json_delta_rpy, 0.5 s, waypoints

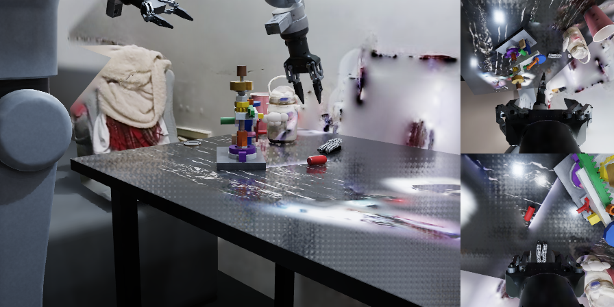R 700 -126 155, 36 0 -93, -23 97 -9, 45. L 506 166 348, 43 -77 -47, 90 37 23, 97. Camera -278 -1018 304, 61 76 -22, 78 -62 0

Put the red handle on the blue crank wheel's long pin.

{"right": {"position": {"x": -47.3, "y": -52.3, "z": -95.7}, "rotation": {"roll": 6.9, "pitch": -8.2, "yaw": -26.1}, "grip": 0.45}, "left": {"position": {"x": 0.0, "y": -0.1, "z": -0.1}}}
